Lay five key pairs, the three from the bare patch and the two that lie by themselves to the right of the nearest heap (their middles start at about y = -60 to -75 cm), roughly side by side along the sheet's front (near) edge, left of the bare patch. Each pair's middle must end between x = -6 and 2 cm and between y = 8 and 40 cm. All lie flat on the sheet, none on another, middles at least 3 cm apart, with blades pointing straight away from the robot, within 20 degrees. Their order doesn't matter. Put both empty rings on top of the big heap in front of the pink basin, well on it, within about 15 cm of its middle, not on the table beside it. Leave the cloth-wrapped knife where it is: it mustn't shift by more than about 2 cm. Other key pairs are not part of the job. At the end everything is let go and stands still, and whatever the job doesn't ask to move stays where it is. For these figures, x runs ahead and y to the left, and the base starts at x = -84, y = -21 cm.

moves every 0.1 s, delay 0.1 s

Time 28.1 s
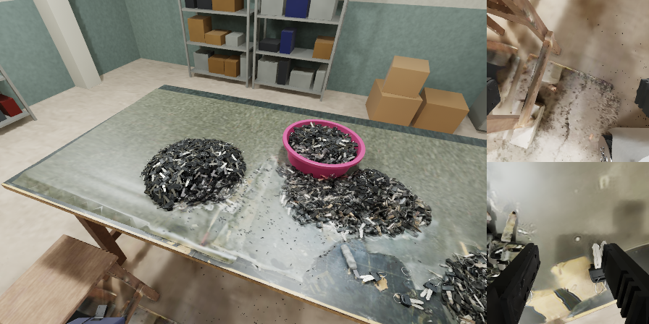C542 R719652270505600498567495426038e690548195 L391728308500586552600500501083e387645186 E500542

R492514463501499504500e493506468
R495508478500500503500e496504483
R498503492e498502494
hold
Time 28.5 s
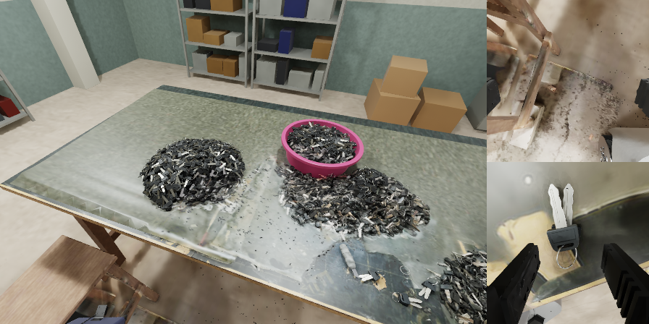C542 R718653258500600499569499428038e691546184 L393724305499586552600500502083e391641183 E500542

hold
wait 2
R500506501500500500506
R500512502500500500506
R500514503
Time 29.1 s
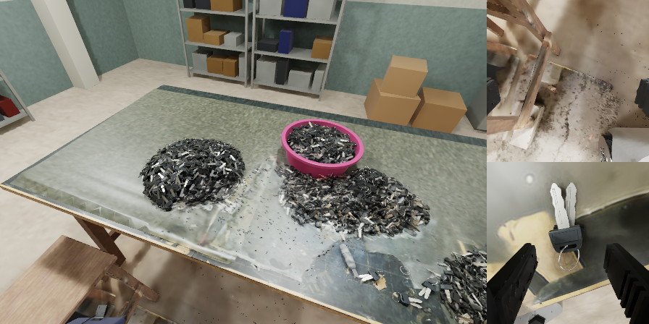C542 R718655259500600500569500428042e692546184 L393724305499586552600500502083e391641183 E500542

R499514503
R499513503
R500513502
R500509502
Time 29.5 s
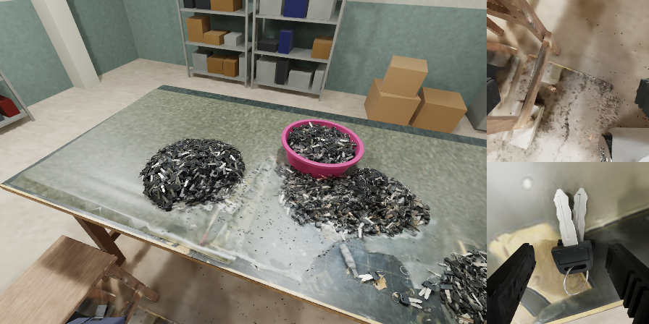C542 R718660260500600500569500428043e693544189 L393724305499586552600500502083e391641183 E500542

R500506501
R500505500
R500503500500501500473
R500501500500501500473
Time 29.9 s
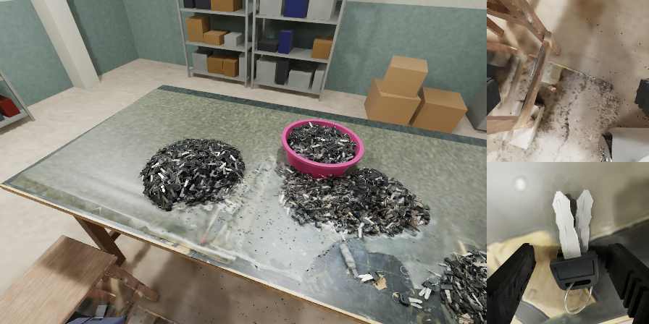C542 R718663260500600500569500428031e693543191 L393724305499586552600500502083e391641183 E500542

R500500500500500500485
R500500500500500500489
R500500500500500500489
R500500500500500500489
R500494501
R500488500
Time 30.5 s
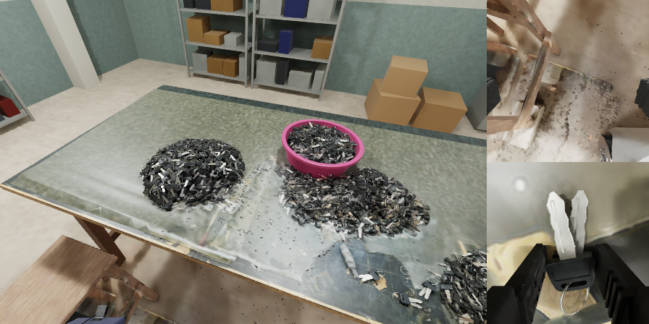C542 R718663260500600500569500428028e693543191 L393724305499586552600500502083e391641182 E500542

R500486500
R500486500
R500487500
R500487500
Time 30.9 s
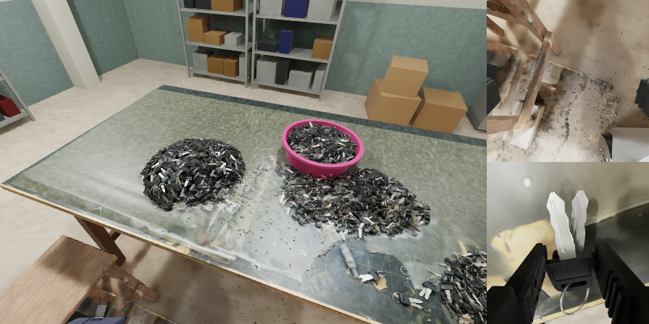C542 R718657259500600499569500428028e692545187 L393724305499586552600500502083e391641183 E500542

R500489500
R500488500
R500487500
R500487500
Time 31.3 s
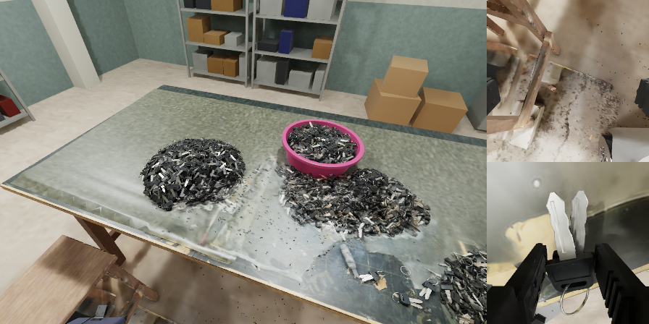C542 R718651260500600499569500428028e692546184 L393724305499586552600500502083e391641183 E500542

R500486500
R501486500
R501486500
R500489500
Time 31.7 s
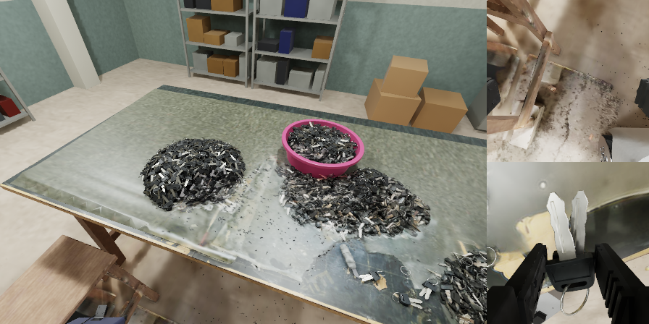C542 R718646260500600499569500428028e691547182 L393724305499586552600500502083e391641183 E500542

R500495500
hold
hold
hold
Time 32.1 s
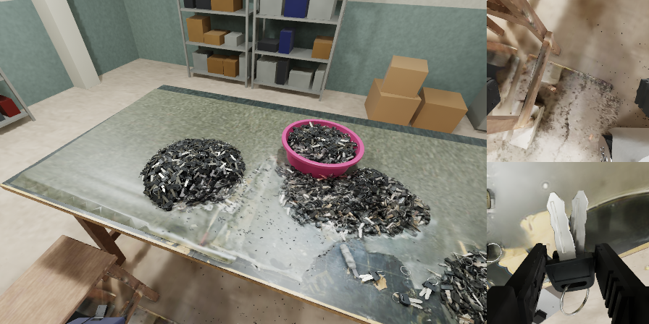C542 R718644260500600499569500428028e691548182 L393724305499586552600500502083e391641183 E500542

R499499503e501499503
R498497513499499499490e503497511
R495494525498498497490e506494523
R490490538498497496490e508491534
R483489550498496495490e508490545
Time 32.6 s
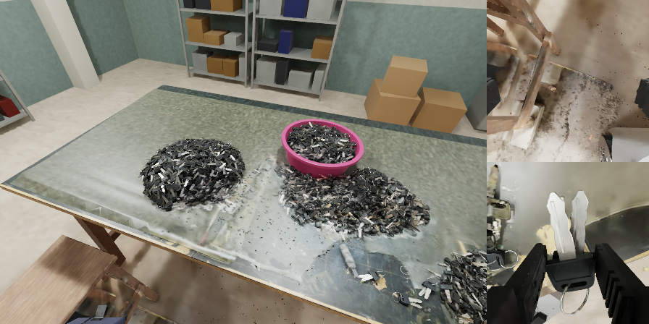C542 R717642268502600498570497429028e692546189 L393724305499586552600500502083e391641183 E500542

R474490560498495494490e506490556
R463492567498493494490e503492565
R450497571498493495490e498495573
R437499575499493495490e491497579
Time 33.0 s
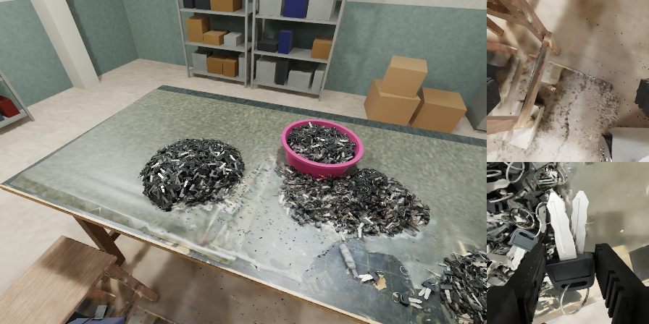C542 R700638298512599496575488435028e693543218 L393724305499586551600500502083e391641182 E500542

R423503574500492495490e483502582
R409510568500491497490e475508583
R396514559500491498490e466514582
R385517549500492499490e458519578
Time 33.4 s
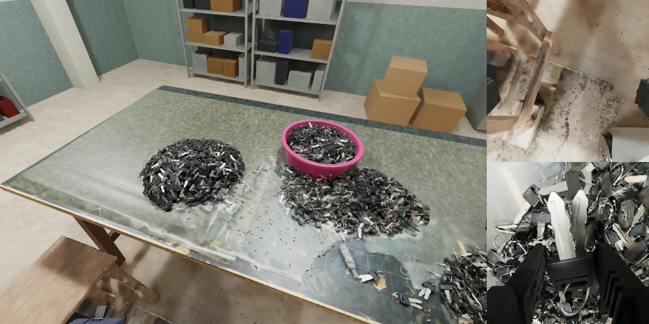C542 R669640324518598497579484441028e685544247 L392724305499586551600500502083e391641182 E500542

R376519538501491501490e450522573
R372520523501492503490e446525564
R372519510501493505490e441528556
R373516498500493505490e439529547
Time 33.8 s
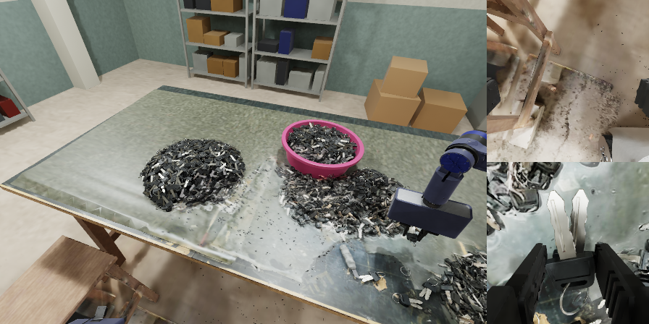C542 R609648338515599501586488450028e661555279 L392724305499586551600500502083e391641182 E500542

R380514486499494506490e438529539
R389510479499495507490e442526529
R404506475499496506490e447523521
R418503474499497505490e453520515
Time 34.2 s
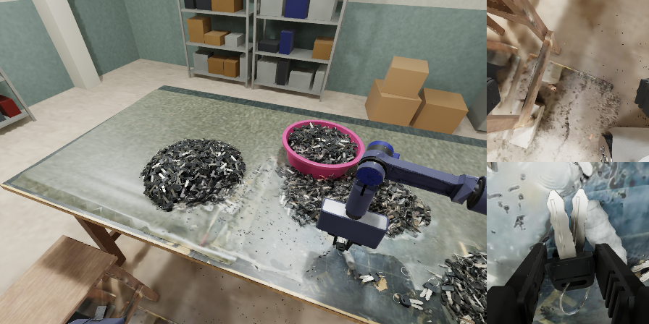C542 R565656332507600501589494454028e637569292 L390729308499586551600500501083e387645185 E500542

R435501476499498505490e462516510
R453500481499498504490e473511506
R474499489e484506503
R491499496e494503501
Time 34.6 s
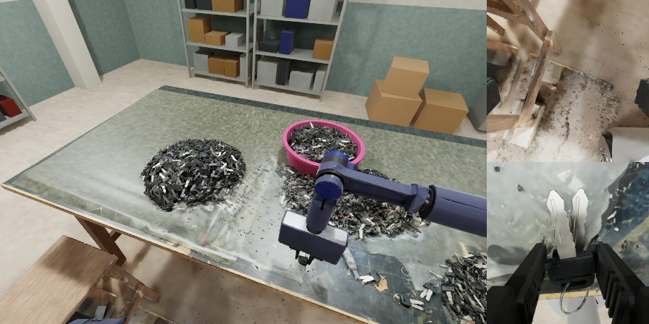C542 R539657323501600500591499458028e622575297 L390729308499586551600500501083e387645185 E500542

hold
hold
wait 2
R500507500
R500512501500499500490
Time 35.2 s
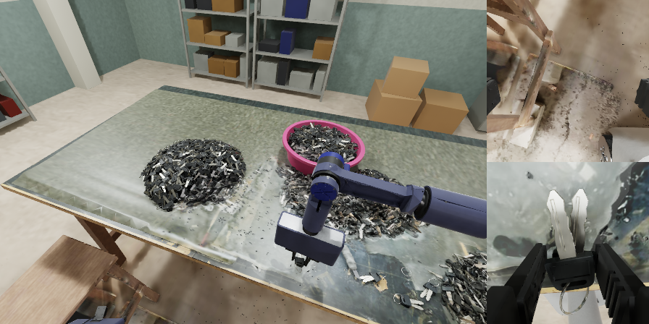C542 R539657323501600500591499458028e621576297 L390729308499586551600500501083e387645185 E500542

R500514501500498500490
R500514500500498500490
R500514500500498500490
R500514500
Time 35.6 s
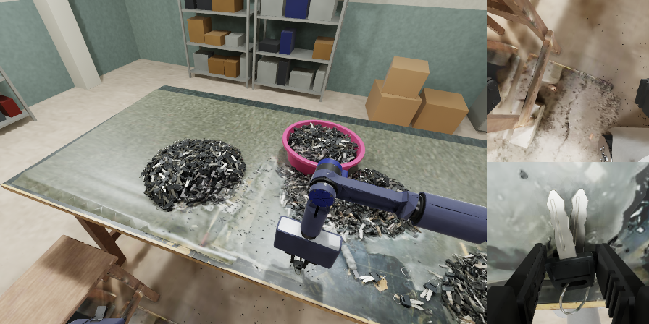C542 R539663324501600500592499460028e620579296 L390729308499586551600500501083e387645185 E500542

R500509500500499500490
R500505500
R500504500
R500503500500500501514
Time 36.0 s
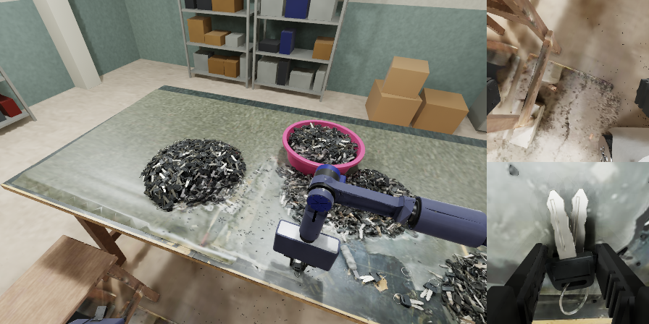C542 R539666324501600500592499460028e620581296 L390729308499586551600500501083e387645185 E500542

R500501500500500501511
hold
hold
hold
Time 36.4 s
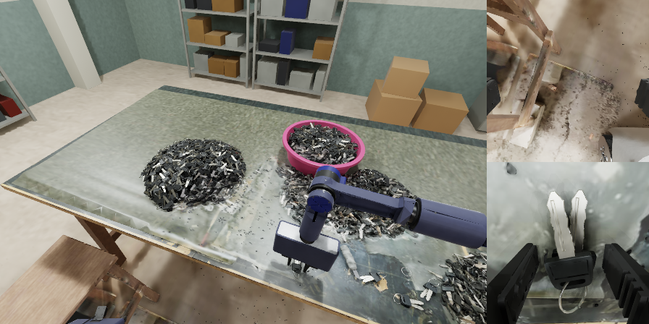C542 R539667324500600500592500461039e620581296 L390729308499586551600500501083e387645185 E500542

hold
R500494500
R500488500
R500486500
R500486500
R500489500
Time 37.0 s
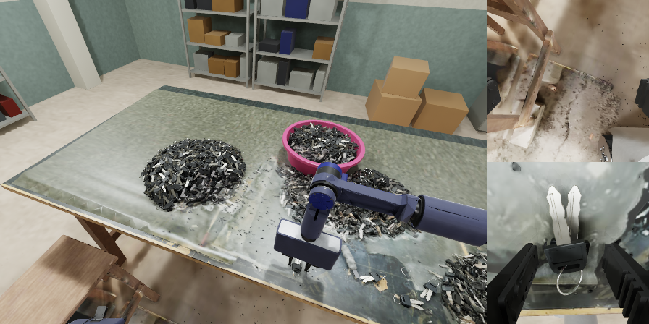C542 R539662323500600499592499461039e621579296 L390728308499586551600500501083e387645185 E500542

R500489501
R500487501
R500486500
R500486500
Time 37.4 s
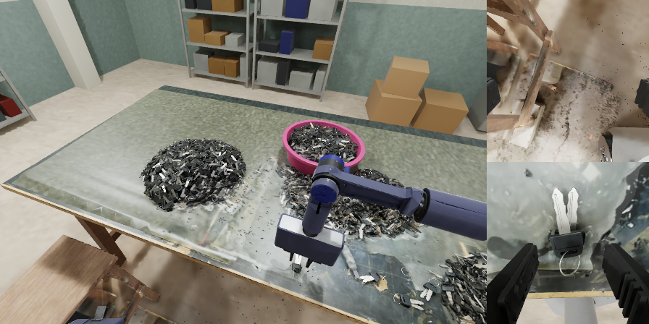C542 R539658323500600499592499461039e621577297 L390728308499586551600500501083e387645185 E500542

R500490500
R500496500
hold
hold
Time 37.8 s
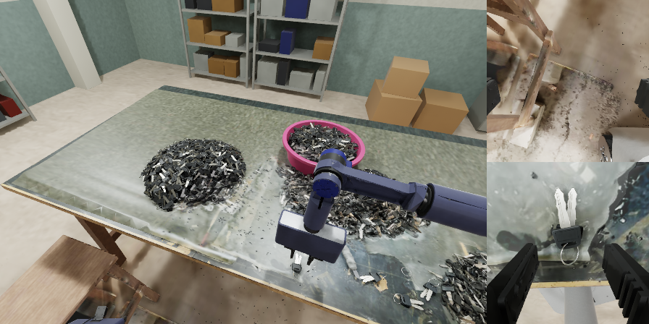C542 R539655323500600500592500461039e623574297 L390728308499586551600500501083e387645185 E500542

hold
R509501503500503499500e506496499
R535504509501510498500e524485496
R566506514502520497500e546473489
R591507513502529497500e562464480
R607505508501536498500e570458469
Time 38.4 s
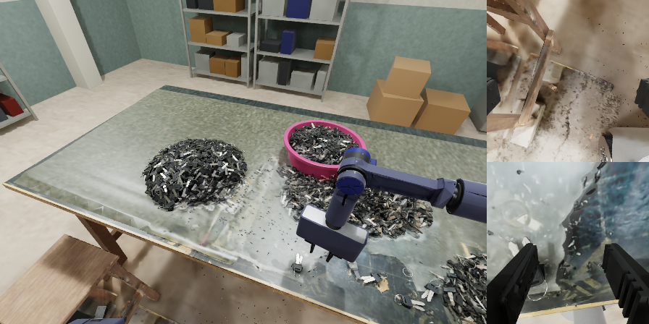C542 R561657328503600501581498442039e638567295 L392729307499586551600500502083e391646185 E500542

R611502498501540499500e570457458
R603500488501540501500e564461451
R589499482500537503500e555468449
R565498481500529503500e539478457
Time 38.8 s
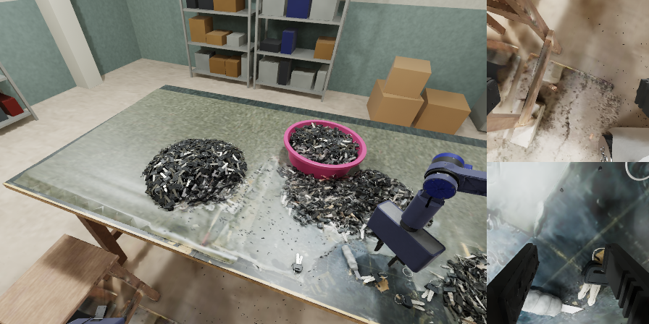C542 R605658326503600500535499406039e665551279 L393729307499586551600500502083e391646185 E500542

R537499487500518502500e523488472
R513500494500507501500e508496489
R502500499
hold
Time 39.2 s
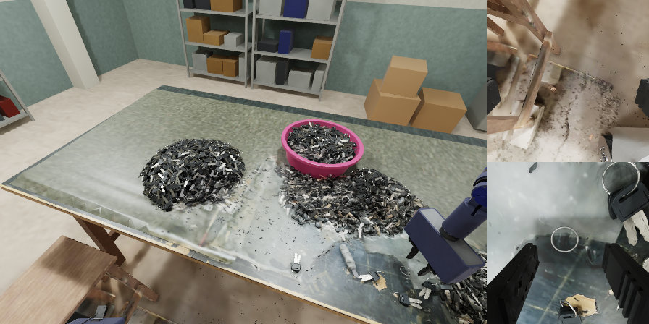C542 R619653319501600499513499401039e674541266 L392724305499586551600500502083e391641182 E500542

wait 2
R499504501500500500505
R499508501500500500505
R499509501
R499508501
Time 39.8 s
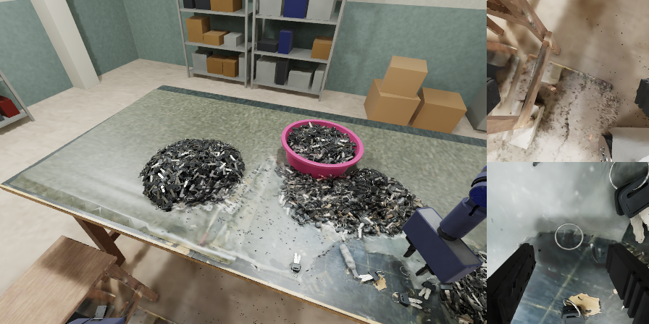C542 R618654320500600500513500401043e674541267 L392724305499586551600500502083e391641182 E500542

R499507501
R499506501
R499505501
R499505500
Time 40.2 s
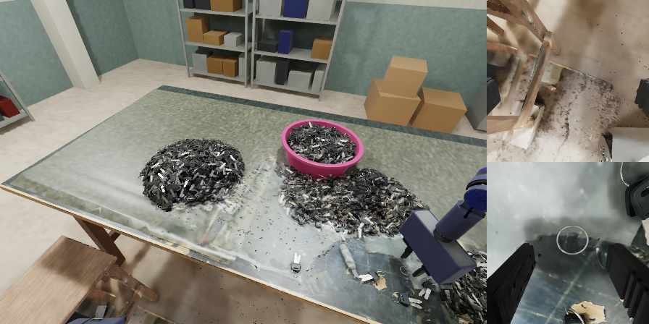C542 R618657320500600500513500401043e673543268 L392724305499586551600500502083e391641182 E500542

R499505500
R499504501
R499504501
R499504500
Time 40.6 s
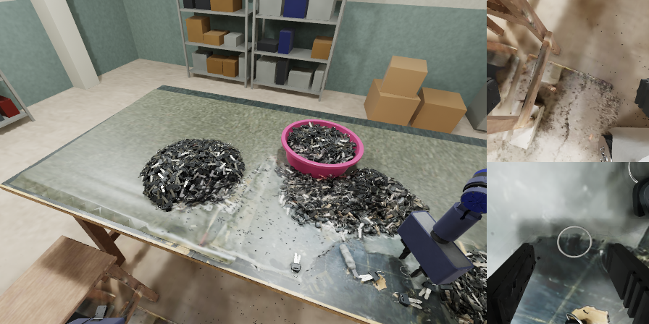C542 R617659321500600500513500401043e673544269 L392724305499586551600500502083e391641182 E500542

R499503500
R500503501
R500503501
R500502500
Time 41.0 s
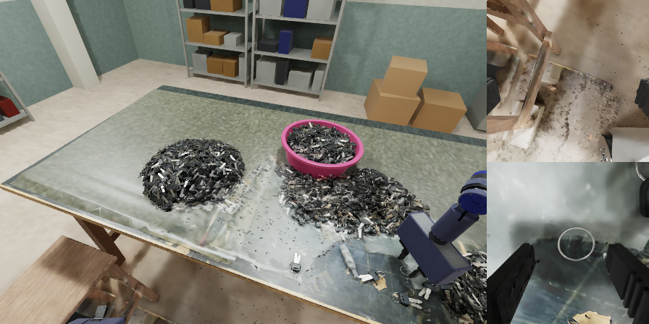C542 R617660321500600500513500401043e672544269 L392724305499586551600500502083e391641182 E500542

R499502500
R499502500
R500502500
R500503500
